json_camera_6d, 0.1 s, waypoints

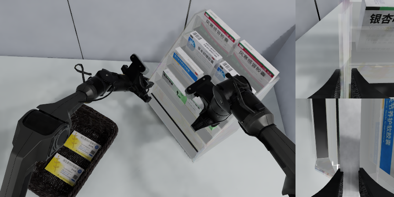R 187 54 775, 5 30 95, 82 -56 14, 18. L 6 -56 977, 65 -3 76, 54 73 -43, 12. Camera 897, 4 -50 -86
{"right": {"position": [0.187, 0.054, 0.775], "rotation": [-0.572, -0.773, 0.275, 0.819, -0.558, 0.138], "gripper": 0.018}, "left": {"position": [0.006, -0.056, 0.977], "rotation": [0.537, -0.685, -0.493, 0.536, 0.728, -0.427], "gripper": 0.012}}

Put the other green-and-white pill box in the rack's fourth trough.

{"right": {"position": [0.186, 0.052, 0.776], "rotation": [-0.570, -0.777, 0.268, 0.821, -0.555, 0.136], "gripper": 0.015}, "left": {"position": [0.007, -0.057, 0.976], "rotation": [0.537, -0.687, -0.489, 0.539, 0.726, -0.427], "gripper": 0.007}}
